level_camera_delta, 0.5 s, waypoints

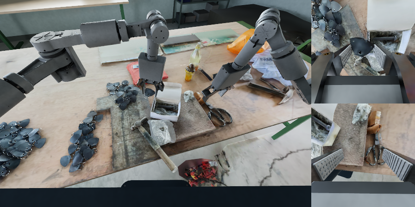R 262 467 424, -7 98 16, 92 0 38, 81. L -28 464 455, -8 99 8, 97 9 -22, 52. Base. Head 0 50. Camera 621, 0 77 64, 100 0 0

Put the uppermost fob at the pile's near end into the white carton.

R500500500 L568538477512532497496 B500500500 E500500
